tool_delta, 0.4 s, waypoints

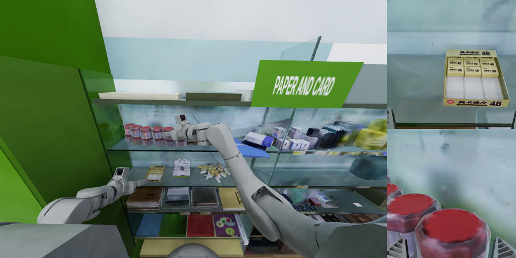R -149 271 646, -58 31 75, 79 0 61, 87. L -342 551 526, -1 57 82, 100 0 1, 119. Base. Camera 675, 1 35 94, 100 -2 0

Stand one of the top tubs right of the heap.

R503499503500500500486 L500499500500500500500 B500500500
